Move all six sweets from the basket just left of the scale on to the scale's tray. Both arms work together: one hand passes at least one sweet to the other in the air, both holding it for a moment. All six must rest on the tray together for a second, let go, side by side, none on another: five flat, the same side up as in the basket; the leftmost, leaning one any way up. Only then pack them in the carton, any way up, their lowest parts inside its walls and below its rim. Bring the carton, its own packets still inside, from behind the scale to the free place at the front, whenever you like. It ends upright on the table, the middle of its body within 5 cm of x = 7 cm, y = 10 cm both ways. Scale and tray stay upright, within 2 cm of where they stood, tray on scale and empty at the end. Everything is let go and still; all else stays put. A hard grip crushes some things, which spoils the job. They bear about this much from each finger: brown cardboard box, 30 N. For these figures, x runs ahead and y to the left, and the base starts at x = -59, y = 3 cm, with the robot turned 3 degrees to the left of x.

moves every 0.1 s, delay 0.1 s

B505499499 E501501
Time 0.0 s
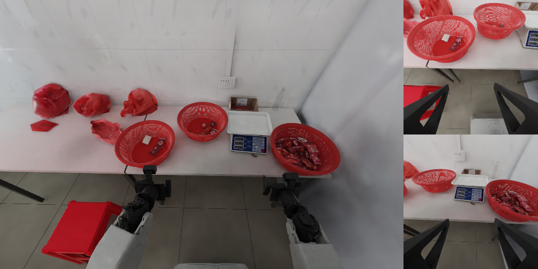C548 R582650324501535594600496500089e577640165 L457654321500564577600500500089e430638175 E500549

R499498502 B510498499
R499497503 L500498501 B514497499
R499498502 B518497499
B519496499
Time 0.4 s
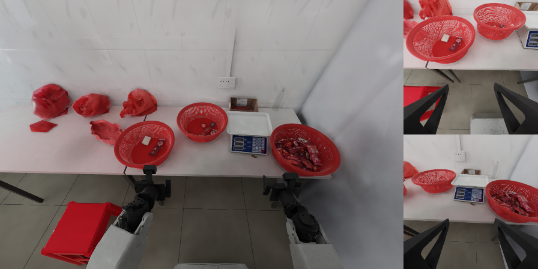C549 R577651325500535594600496501089e573641165 L451655320499564577600500502089e426639174 E500549

B519496499
B519496499
B519496499
B519496499
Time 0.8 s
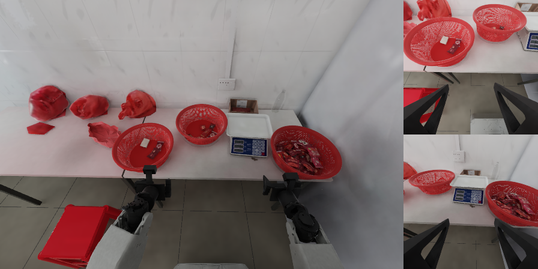C549 R576652325502535594600496499089e569642166 L450656323501564577600500500089e423640177 E500549

B519496499
B519496500
B519496500
B519496499
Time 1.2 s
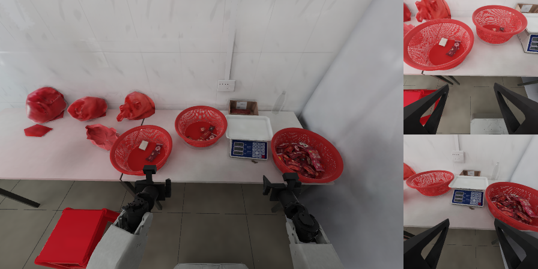C549 R578655326501535594600496500089e572645166 L452660323500564577600500500089e426643177 E500549

B519496499
B519496499
B519496499
B519496499
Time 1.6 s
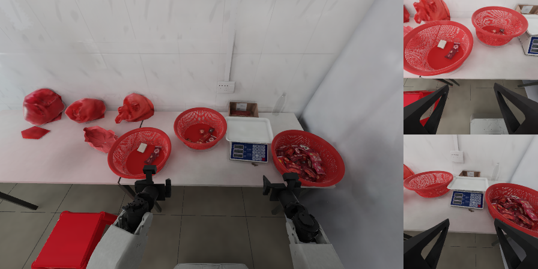C549 R579653327501535594600497500089e573643168 L454658324500564577600500500089e427641178 E500549

B519496499
B519496499
B519496500
B519495500
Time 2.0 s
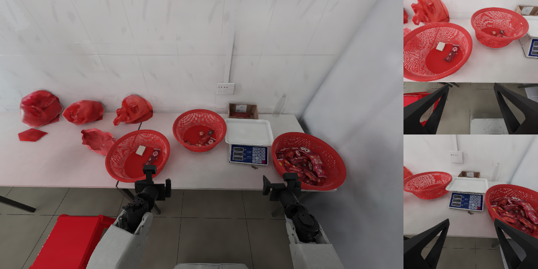C549 R580654324501535594600497500089e574644165 L455659321500564577600500500089e428642175 E500549

B519495499
B519495499
B519496499
B519496499
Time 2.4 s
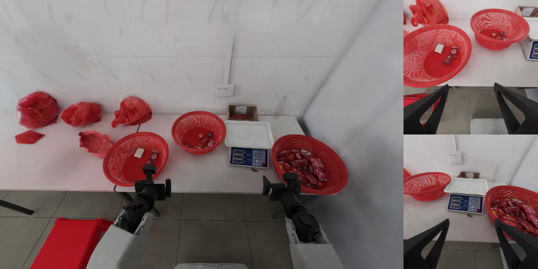C549 R579655326500535594600496501089e575644166 L453659321499564577600500501089e429642175 E500549

B519496499
B519496499
B519496499
B519496500
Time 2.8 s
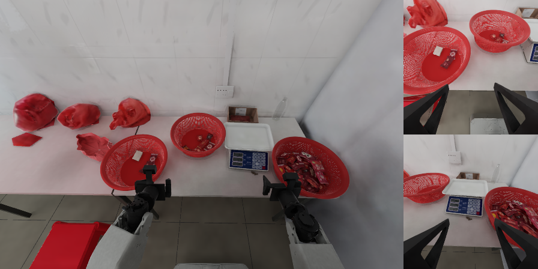C548 R581651327502535594600496499089e573640168 L455655325501564577600500499089e427638180 E500549

B519496500
B519496499
B519496499
B519496499
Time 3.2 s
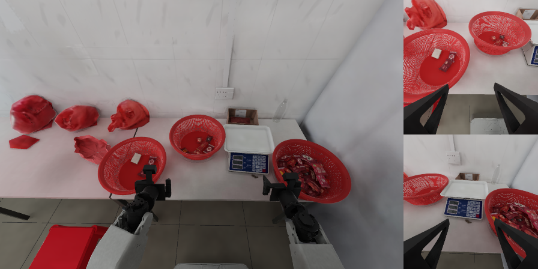C549 R577655324502535594600497500089e571645164 L451660321500564577600500500089e425643176 E500549

B519496499
B519496499
B519496499
B519496499
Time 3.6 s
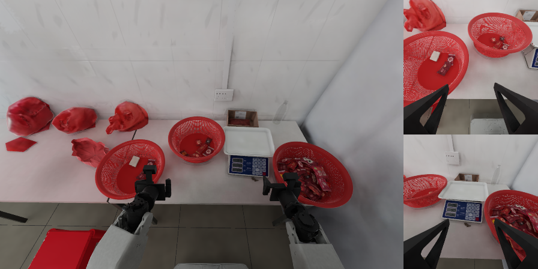C549 R578656326502535594600497499089e571645167 L453660324501564577600500500089e425643178 E500549

B519496499
B519496499
B520496500
B520496499
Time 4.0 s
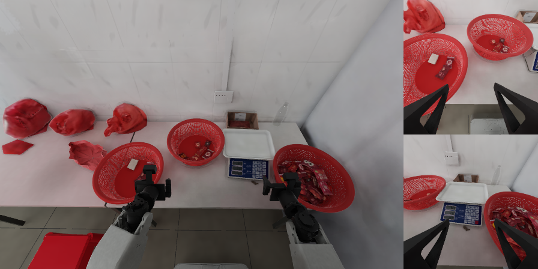C549 R575657326501535594600497500089e569647167 L450661324500564577600500500089e423645178 E500549

B520495499
B519495499
B519495499
B519496499
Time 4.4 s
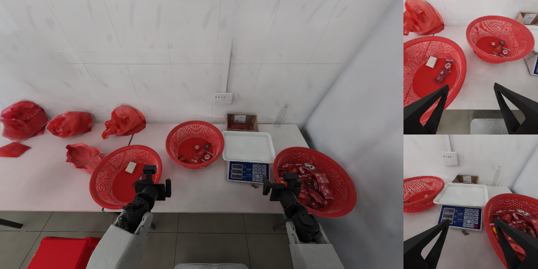C548 R575652326501535594600497500089e569642167 L449657323500564577600500500089e423640178 E500549

B519496500
B519496500
B519496499
B519496499
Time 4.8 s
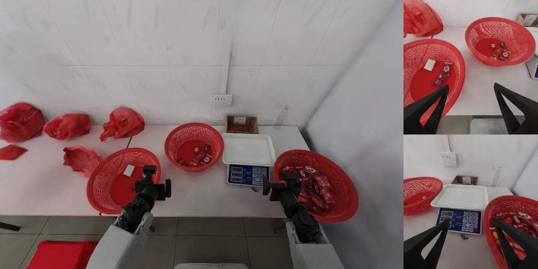C549 R579654325500535594600497501089e574644166 L454659321499564577600500501089e428642175 E500549

B519496499
B519496499
B519496499
B519496499
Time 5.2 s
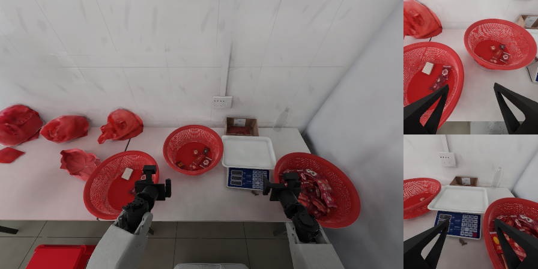C548 R580650328503535594600497498089e571640168 L454655327501564577600500499089e425638181 E500549

B519496499
B519496499
B519496500
B519496499
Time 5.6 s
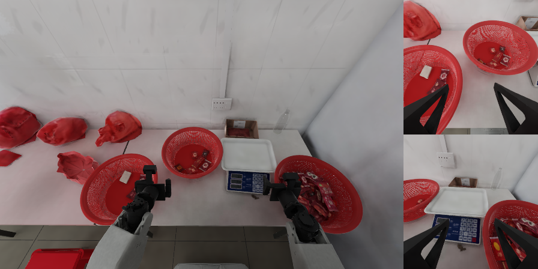C548 R581650329502535594600497500089e574640170 L455655327500564577600500500089e428638181 E500549

B519496499
B519496499
B519496499
B519496499
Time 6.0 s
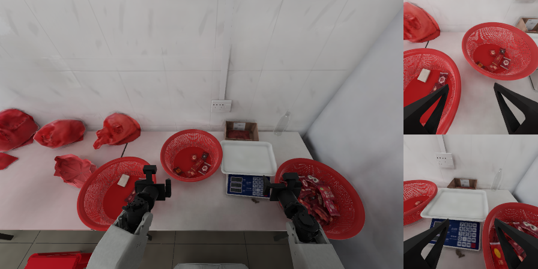C549 R580654325502535594600497499089e573644166 L455658323501564577600500499089e427642177 E500549

B519496500
B519496500
B519495499
B519495499
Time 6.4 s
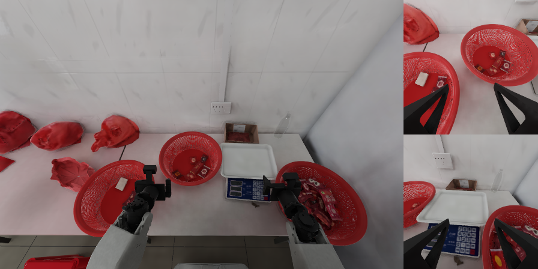C549 R580653328501535594600497500089e575643169 L455658325500564577600500500089e429641179 E500549

B519495499
B519496499
B519496499
B519496499
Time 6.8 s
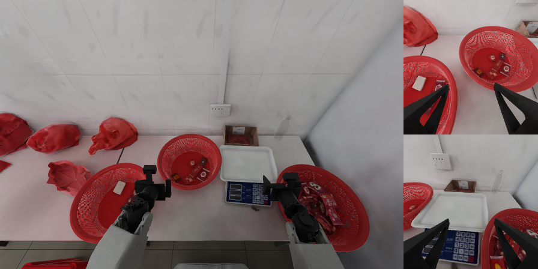C549 R578653327502535594600497500089e571643168 L453658325500564577600500500089e426641179 E500549

B519496499
B519496499
B520496499
B520496500
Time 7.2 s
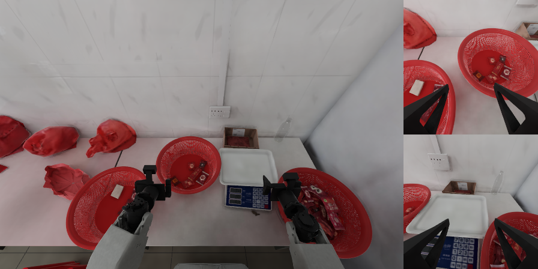C549 R579654326501535594600497501089e573644167 L453659322500564577600500501089e427642176 E500549

B520496500
B519496499
B519496499
B519496499
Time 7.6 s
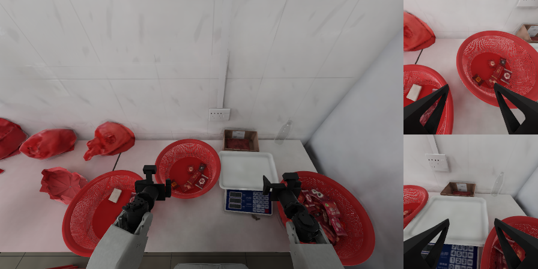C549 R578655326501535594600497500089e573645166 L453659322500564577600500500089e427643176 E500549

B514497499
B509497500
B505498500
hold
